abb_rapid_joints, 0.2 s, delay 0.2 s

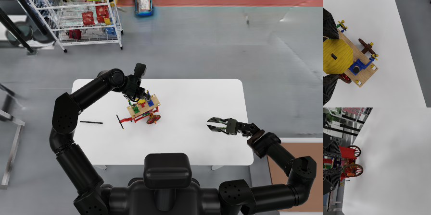R joints -65 -81 100 -94 132 26 -39, 412 -253 152, 29 82 -49, -96 25 -15, 17. L joints -121 33 -120 -84 159 54 47, 515 131 277, 23 -7 -97, -29 -96 0, 61. Camera 29 1 1346, 37 1 -93, 1 -100 -1
T_ROB_R: MoveAbsJ [-65.2,-81.4,100.1,-94.1,132.0,25.5,-38.6], vmax, fine, tool0;
T_ROB_R: g_MoveTo 17.2;
T_ROB_L: MoveAbsJ [-121.1,32.8,-119.6,-83.7,159.4,54.3,46.6], vmax, fine, tool0;
T_ROB_L: g_MoveTo 61.4;

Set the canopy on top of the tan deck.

T_ROB_L: MoveAbsJ [-120.4,32.7,-119.6,-83.8,158.7,53.8,46.2], vmax, fine, tool0;
T_ROB_L: g_MoveTo 20.1;
